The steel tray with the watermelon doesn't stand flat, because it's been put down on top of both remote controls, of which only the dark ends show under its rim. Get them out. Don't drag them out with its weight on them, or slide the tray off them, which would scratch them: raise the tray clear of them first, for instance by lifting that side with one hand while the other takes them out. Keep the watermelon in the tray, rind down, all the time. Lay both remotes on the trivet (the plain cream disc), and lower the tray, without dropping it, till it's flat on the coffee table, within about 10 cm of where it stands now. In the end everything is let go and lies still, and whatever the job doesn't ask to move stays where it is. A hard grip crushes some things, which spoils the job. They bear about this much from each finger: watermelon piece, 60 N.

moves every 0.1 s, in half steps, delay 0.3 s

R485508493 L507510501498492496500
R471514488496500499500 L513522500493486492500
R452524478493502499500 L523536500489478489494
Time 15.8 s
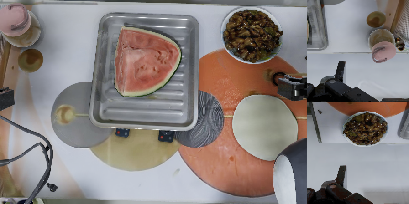C574 R571675308499587550400500498088e556634157 L419679303500589546400500499087e432634154

R442526473492502501500 L526542500487472485494
R439528471494502501500 L528544499488470483492
R441528472494502501500 L528544499489470484500
R441528472493502499500 L529542502488470486494
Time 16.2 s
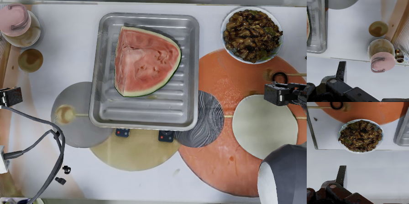C574 R563679305499589546400500498088e556636155 L423686303501592540402508483081e434631156

R440528473492502501500 L529544502487470485500
R441528472492502501500 L529542502488470483494
R441530472493502499500 L529542502489470484500
R441528472493502499500 L530544500489470484493
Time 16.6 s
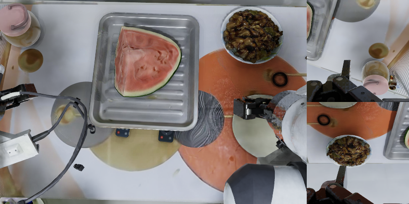C574 R552685300500591542400500500088e557640153 L429694302503594533408516463075e436627160

R441528472494502501500 L529546502488470483500
R441528472493500502500 L529544502488472483494
R441530472493500499500 L529542502488472486500
R440530473493502499500 L529542502488470486494
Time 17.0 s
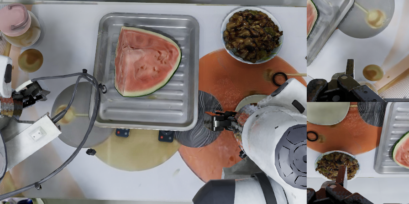C574 R539691293500593536400500501088e560641152 L435704302510596525424523440067e438622167

R440528473492502501500 L529544502488470483500
R440528473492502501500 L529546502488470483493
R440528473492502501500 L529544502488470483500
R438528475493502499500 L532544502489472484494
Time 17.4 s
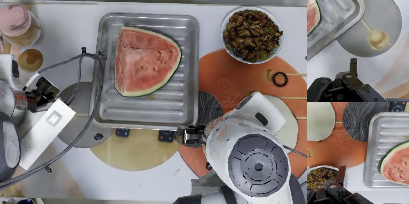C574 R528697288500595532400500501088e562641152 L441712302515597519439524424062e438618173

R438528475493502499500e491480515 L532544502489472484500
R438528475493502499500e487478517 L532546502488470483493
R444528477493502499500 L530540503488472486500
R465516486 L518524503495484491500
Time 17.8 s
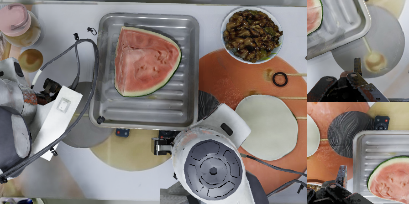C574 R516703282501597526400500502088e564637155 L446722301524596514460523411054e438613182

R469512488496500502500 L516520502496486492500
R470512487 L516520499495484491500e507494521
R467516487494502501500 L517524501493486492500e506492528
R475512490 L512518504496490495500
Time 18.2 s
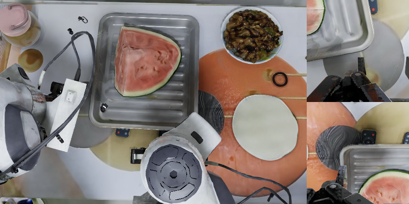C574 R506707278501598522400500503088e562633158 L451729301531594512480519404049e437610190

R484508495 L508508503498492496500
R487506497 L507508501498494496495
R486506495497500500500 L507510501498494496495
R485508493 L506510502498494496500
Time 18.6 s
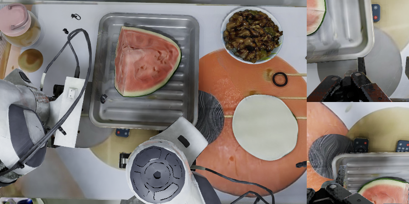C574 R501710276501598519400500504088e562631160 L454733301534593511488516402049e437609194

R484506495e486498502 L506510502497494498500
R486506495e487502497 L509508502497494498500
R490504497 L508508503500494497500
R496502499 L505504504
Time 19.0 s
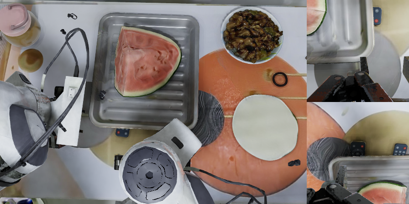C574 R498711274501598518400500504088e561630161 L455735301536593511493514401044e437608196

hold
hold
hold
R492514507 L502506501500504500500
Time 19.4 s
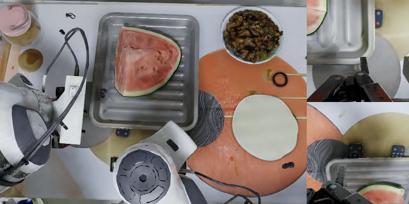C574 R497712274501598518400500504088e559630161 L456736301537592511496514401044e436608197

R489530511503502500500 L502512504498510499500
R483550522508502499494 L503526510498520499500
R479558527511502499494 L503536515500528497500
R478562526511502499493 L505544519500532497500
R476562527510502500500 L504546521500532497500
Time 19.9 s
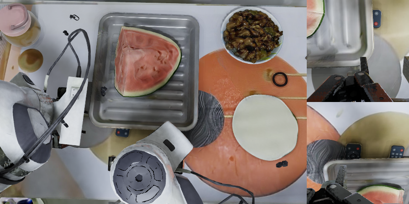C574 R495717276501598520400500505086e557627164 L456738302538592508487514402044e436607203

R478560528510502500494 L505546519500534497500
R479562527510502500500 L507546518501534496500
R476562527511502499494 L507544518501534496500
R476562527511502499500e431486550 L505544519500534497500
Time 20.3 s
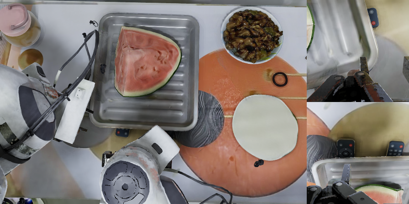C574 R491728280502596527400500506079e550623170 L457746305539592500467514407044e435606219

R476560527511502499494e425492551 L507544513498526499500
R475560529510502500500 L508542509498518499500
R475562526510502500493 L510536500501508498500
R479558527510502500500 L513528500
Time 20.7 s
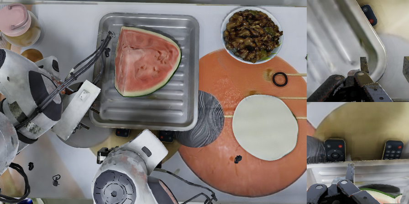C574 R486742286503593536400501508072e536619182 L459757308540591489443515419044e436609236

R485536519507502498500 L508516499
R486530512506502499500 L506510499500500500494
R486528512506502499500 L503508500500500500494
R491530515507500498500 L503510500
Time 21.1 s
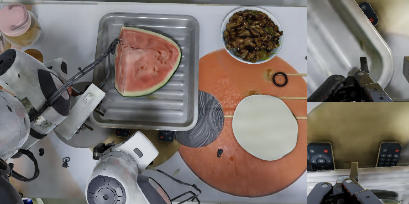C574 R483752291504591541400500509065e524620190 L460763308540591488441516421044e437611243

R492524514 L504508501
R492516507503500500500 L503504502
R497514508504502501495 L502502501500500500462
R497512508503500500495 L500502500500500500462
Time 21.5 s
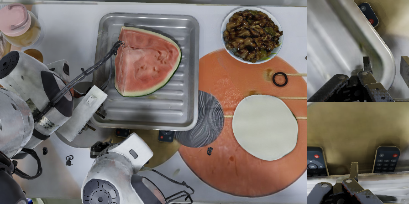C574 R480758293505590544400500510065e516623194 L461764308540591488440515421037e437611245

R495514506503500500500 L500502500500500500466
R494512508 L500502500500500500476
R495514509 L502502504500500500481
R495510506503500500500 L503502502500500500481
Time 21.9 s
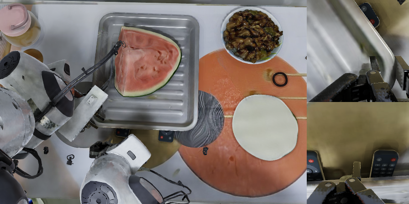C574 R479761294505589545400500510060e512625195 L461764308540591488441515421021e437612245

R498504506e489512491 L503502502500500500481
hold
hold
hold
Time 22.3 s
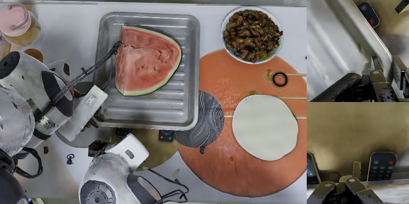C574 R478763295504588546401500510060e510626197 L461765308540591488441515421018e437612245

hold
hold
hold
hold
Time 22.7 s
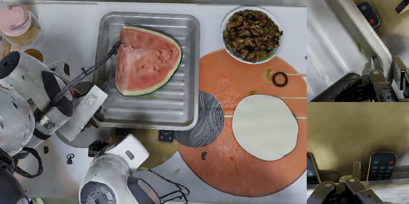C574 R478763295504588547401500510060e509627196 L461765308540591488441515421018e437612245

L502496501
L502492501497500500490
L502482504492500501490
L504472505489502501490
L502466507490502500490
L502466504492500501490
L500466503492500501490
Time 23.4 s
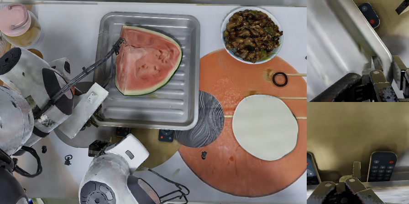C574 R478763295505588547401500510060e509627196 L461763308539591485440512421018e437612245

L499466504490500500490
L498466503490500500490
L498466503490500500490
L499472502492500501490
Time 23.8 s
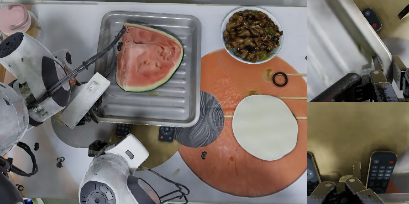C574 R478763295505588547401500510060e509627196 L462758310538590479440507420018e437611244

L499476502494500501490
L498484499
L498490496
L498492496
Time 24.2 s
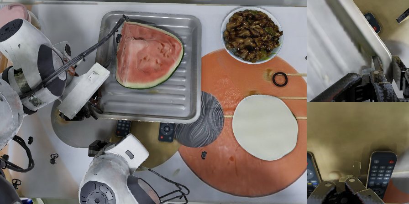C574 R478763295505588547401500510060e509627196 L462753311538589474440502420018e436611243

L498492496
L498492496
L498492496
L498492496
L498496496
L498498496
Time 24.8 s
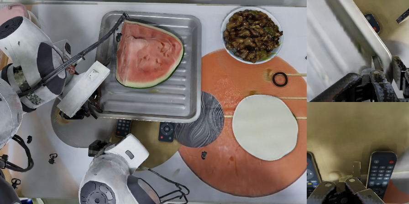C574 R478763295505588547401500510060e509627196 L462753311538589474440502420018e436611243

hold
hold
hold
hold
